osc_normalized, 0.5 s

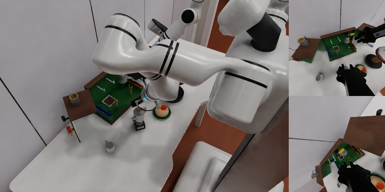R 422 -24 172, 50 40 -77, -56 -53 -64, 21. L 326 113 153, 48 -24 -85, -47 -88 -1, 31. Camera 6 583 849, 34 -56 -76, -85 -53 0

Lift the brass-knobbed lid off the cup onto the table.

[-0.055, 0.025, -0.009, -0.058, -0.054, 0.140, 0.36, -0.123, 0.097, 0.018, 0.062, 0.138, -0.016, 0.03]
